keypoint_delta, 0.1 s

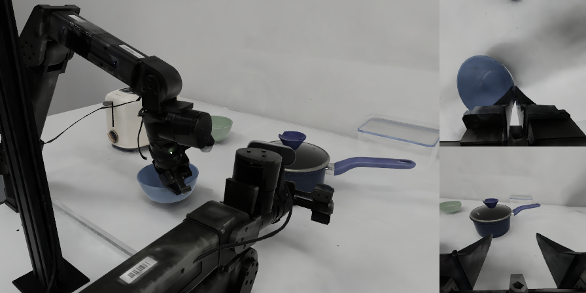R 138 320 589, 56 19 81, 83 -4 -56, 88. L -89 377 681, 10 94 32, 39 26 -89, 4. Camera 433, 0 38 92, 100 0 0

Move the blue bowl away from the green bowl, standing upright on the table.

R500500500 L500508499496500505499502497
